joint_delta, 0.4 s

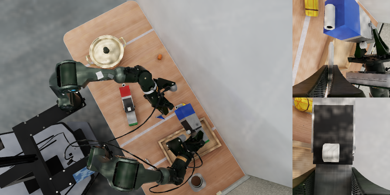R joints -42 114 -58 -87 -55 -36, 428 -280 98, 82 38 -43, 47 -1 88, 42. L joints -23 105 -74 -51 50 -15, 350 -123 149, 14 -68 -72, 33 -65 68, 7. Camera 213 -201 1102, 10 18 -98, 87 -49 0

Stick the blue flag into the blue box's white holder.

R500499501500500500458 L520534472481514539493
